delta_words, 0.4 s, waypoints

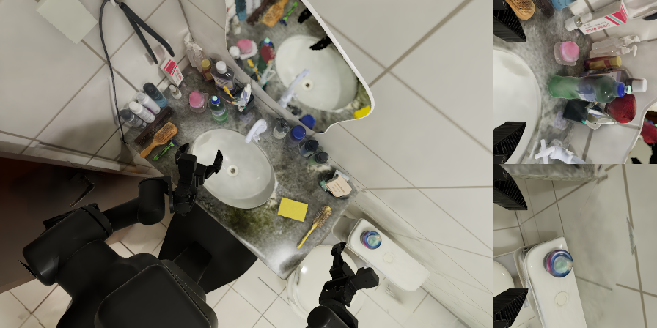R 397 1038 -243, 54 76 37, 57 -1 -82, 103. L -160 954 159, 17 60 78, 98 0 -22, 105. Camera 1070, -1 100 10, 100 1 0

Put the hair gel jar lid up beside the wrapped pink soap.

R right 111 down 90 away 27 tipaway 1 cw 11 tipright 1 open 1 L right 0 close 1
